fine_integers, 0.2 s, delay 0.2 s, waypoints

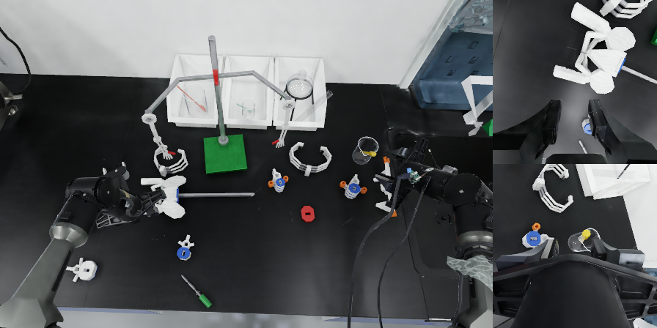R 533 -328 173, 63 30 -72, 78 -31 55, 38. L 419 244 89, 16 -15 -98, 42 -89 20, 31. Camera 170 -13 839, 47 2 -88, 4 -100 0
53251,-32830,17318,21516,17332,10941,3822,41912,24439,8947,28831,6621,1775,3067

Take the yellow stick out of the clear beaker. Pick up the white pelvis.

55256,-33077,16924,22102,16439,12085,3762,45852,20629,9977,26453,11195,2113,2946
